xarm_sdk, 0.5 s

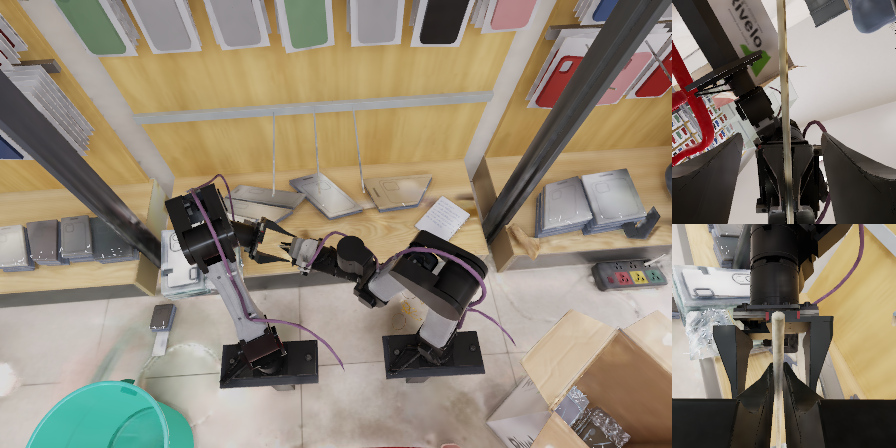R 235 146 424, 38 92 -1, 84 -34 41, 6. L 255 145 373, -9 -88 -46, 83 -33 45, 59. Camera -180 24 1282, 48 0 -88, -5 -100 -2
right.set_servo_cartesian([234.8, 145.9, 424.0, 92.1, -65.5, 155.8])
right.set_gripper_position(54)
left.set_servo_cartesian([255.1, 145.1, 372.7, 136.0, 49.7, 32.2])
left.set_gripper_position(577)

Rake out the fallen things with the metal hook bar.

right.set_servo_cartesian([231.6, 148.2, 423.5, 91.7, -65.0, 157.7])
right.set_gripper_position(0)
left.set_servo_cartesian([254.9, 142.1, 373.8, 135.7, 50.7, 31.7])
left.set_gripper_position(589)
